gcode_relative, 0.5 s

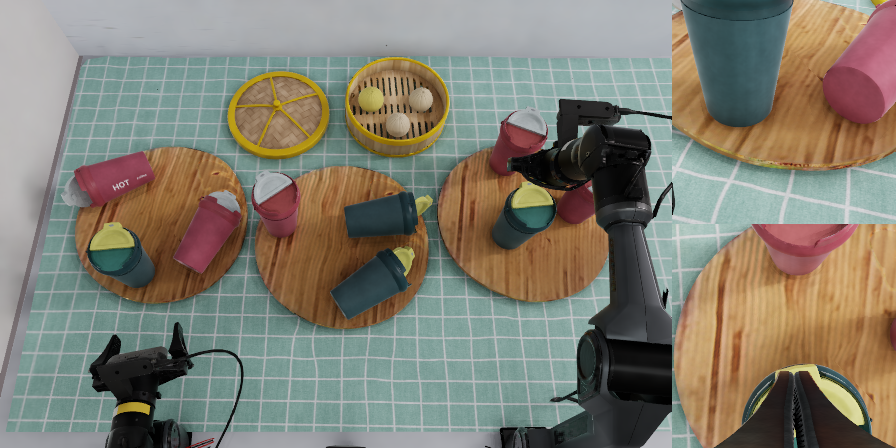R 427 -317 219, 41 0 -91, -5 -100 -2, 0. L 164 332 104, 90 15 -40, 20 -98 7, 100. Camera 6 1 969, 39 2 -92, 2 -100 -1

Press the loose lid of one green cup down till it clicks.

T1 G91 G1 X-22.6 Y-0.8 Z-6.2 A-0.9 B2.2 C0.1 S0.0
